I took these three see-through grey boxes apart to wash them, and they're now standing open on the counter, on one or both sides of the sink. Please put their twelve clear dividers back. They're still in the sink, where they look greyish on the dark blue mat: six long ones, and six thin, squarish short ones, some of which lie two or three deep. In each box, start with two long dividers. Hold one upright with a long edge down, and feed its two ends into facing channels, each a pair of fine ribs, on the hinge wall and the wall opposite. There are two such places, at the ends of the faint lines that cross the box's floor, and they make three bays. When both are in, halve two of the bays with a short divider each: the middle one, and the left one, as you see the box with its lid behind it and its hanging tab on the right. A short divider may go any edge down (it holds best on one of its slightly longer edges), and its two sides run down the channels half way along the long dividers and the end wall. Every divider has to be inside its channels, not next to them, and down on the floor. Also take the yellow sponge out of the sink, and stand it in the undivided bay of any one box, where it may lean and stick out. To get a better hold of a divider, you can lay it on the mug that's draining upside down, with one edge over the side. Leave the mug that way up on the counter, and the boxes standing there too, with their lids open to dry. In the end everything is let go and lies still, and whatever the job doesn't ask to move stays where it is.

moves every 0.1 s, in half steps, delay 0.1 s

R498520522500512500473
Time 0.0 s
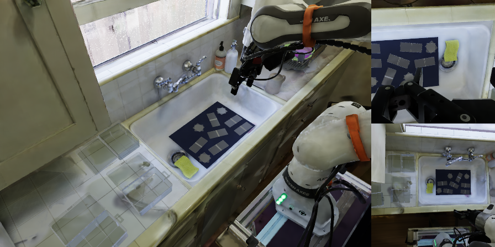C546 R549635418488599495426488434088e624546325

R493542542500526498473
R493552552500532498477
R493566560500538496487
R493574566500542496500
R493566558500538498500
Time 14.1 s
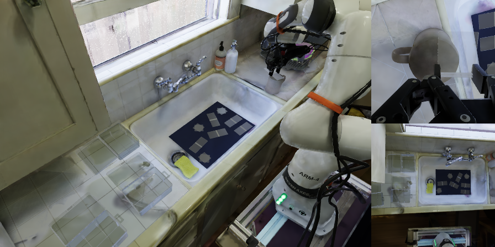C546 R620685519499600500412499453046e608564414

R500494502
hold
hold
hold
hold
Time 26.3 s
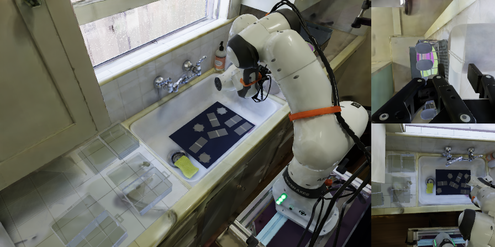C546 R616687521586518547484598491036e557582415

R502504510
R502502510
R502502508
R500502508
R500502506
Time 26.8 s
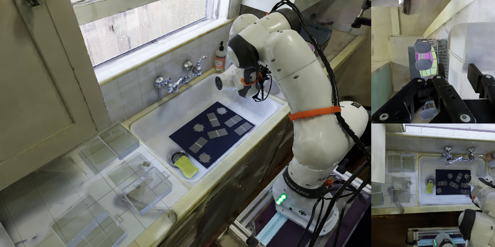C546 R616687522586519548483598491036e557582416

R500502504
R500502502
hold
R500504502
hold
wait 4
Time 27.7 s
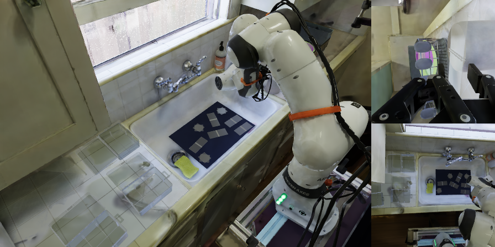C546 R616688522586519548483598491036e557583416

hold
hold
hold
hold
R500498498498502500463
R500498498498502500463
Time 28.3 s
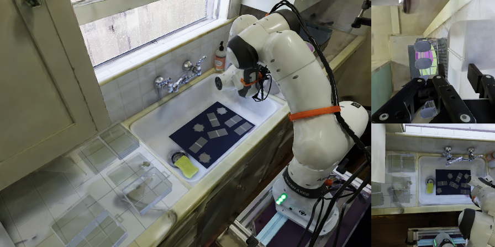C546 R616688523586519548484598491033e557583416

R500498498500502500467
R500500498500502500477
R500500496500502500488
R500500496
R500500496
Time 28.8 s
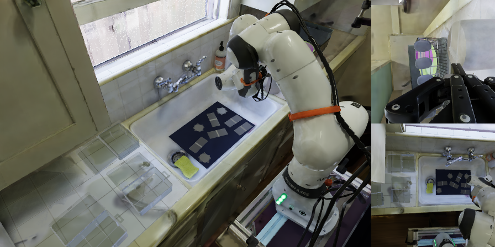C546 R616688523586519548484598490001e557583416

hold
hold
hold
hold
hold
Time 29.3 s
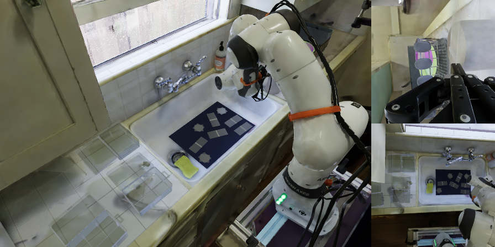C546 R616688523586519547484598491001e557583416

hold
R490480490
R480460484500500502499
R461450465496500506499
R443446445494502512499
R449454443494502512499
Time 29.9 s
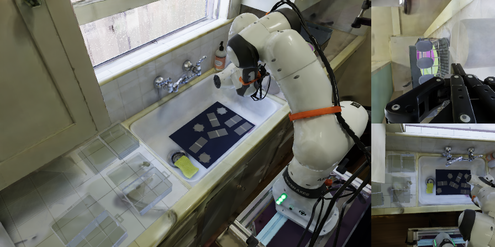C546 R613684521586520547482598490001e557580414

R446464429494502514499
R444474421492502514499
R440482411490504516499
R436482407490504518499
R432482406490504518499
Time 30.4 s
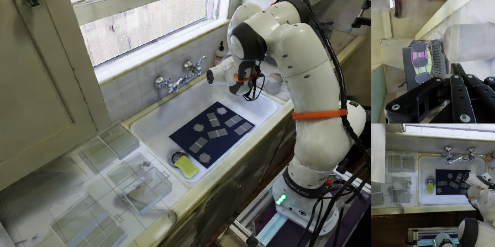C546 R601682511585530543473595486001e557570407

R434480406490504518499
R456480427494502514499
R456482427494502514499
R456484425494502514499
R446486417492504516499
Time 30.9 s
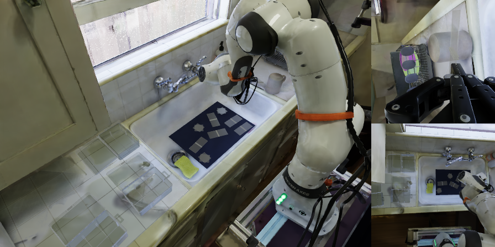C546 R590681499583540540464592483001e558563400

R458484433494502512499
R454482431494502514499
R454484427494502514499
R448486419492504516499
R460486433494502512499
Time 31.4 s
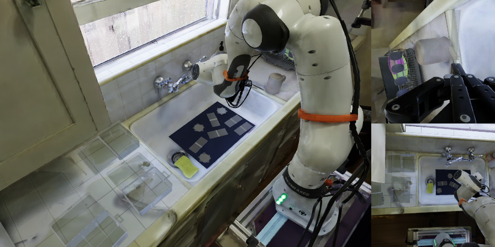C546 R580681489580548537457588480001e560558395

R458484433496502512499
R456486429496502514499
R448488421494504516499
R461486435496502512499
R458486433496502512499
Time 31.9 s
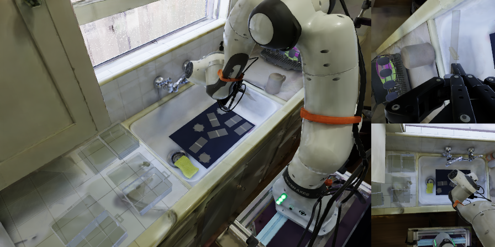C546 R568681477575557532448582477001e562553390

R456486431496504514499
R448490423494504516499
R461488437496502512499
R461486435496502512499
R460488431496504514499
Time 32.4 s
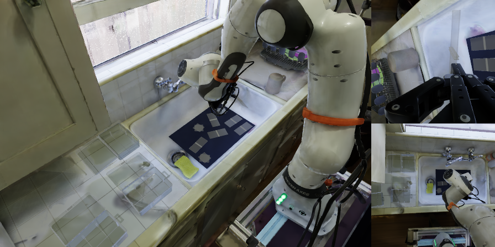C546 R558681467571564529441577475001e563550386

R450490423494504516499
R463490439496502512499
R459490437496502514499
R457490435496504514499
R450492427496504518499
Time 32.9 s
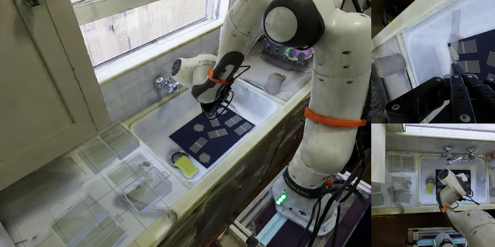C546 R549681456566571524434570474001e564548382

R463492441498502514499
R459492439498502514499
R457496435498504516499
R448498429498506518499
R459498443500504516499
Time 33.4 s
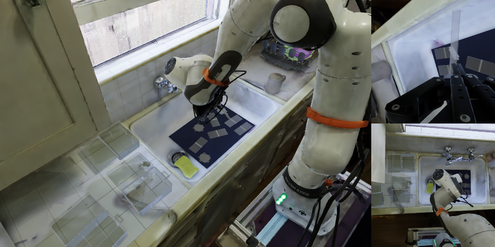C546 R538681445560577520428563472001e565546378

R457498443500504518499
R453498439500506518499
R446500431500508522499
R459498445502506516499
R457498441502508518499
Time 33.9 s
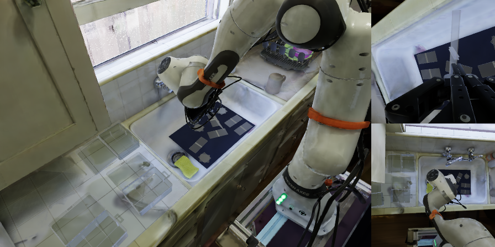C546 R529681436554583516423556470001e566545375

R455500439502508518499
R446502431502510520499
R459500445504508516499
R457500443504508518499
R455500441502508518499
